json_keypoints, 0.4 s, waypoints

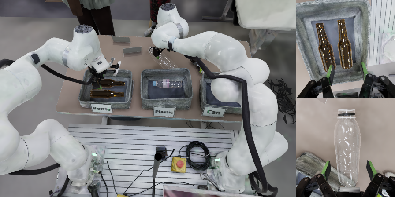R 603 -25 86, -1 0 -100, 68 -74 0, 87. L 347 306 153, -11 0 -99, -99 1 11, 66. Camera -178 29 1046, 44 2 -90, 4 -100 0
{"right": {"points": [603.6, -24.9, 206.2, 566.5, 14.2, 86.4, 638.8, -64.4, 86.0]}, "left": {"points": [359.5, 305.8, 272.2, 304.2, 306.7, 157.4, 389.5, 306.0, 148.4]}}

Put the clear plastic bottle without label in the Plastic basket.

{"right": {"points": [601.3, -24.2, 155.9, 564.3, 15.5, 36.3, 635.9, -63.8, 35.6]}, "left": {"points": [359.3, 305.9, 272.3, 304.1, 306.7, 157.5, 389.2, 306.0, 148.4]}}
